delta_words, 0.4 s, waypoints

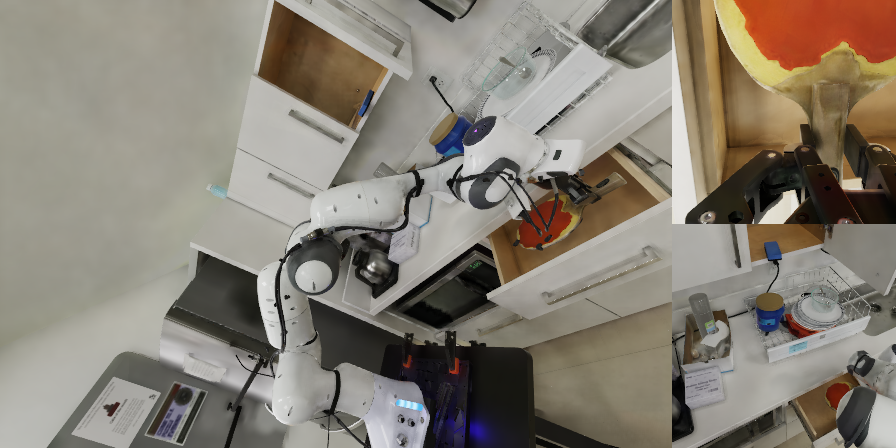R 133 595 612, 5 99 14, 43 -15 89, 28. Camera 574, -31 16 94, 46 89 0

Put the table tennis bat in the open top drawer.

R right 10 down 104 away 4 tipnear 1 close 28
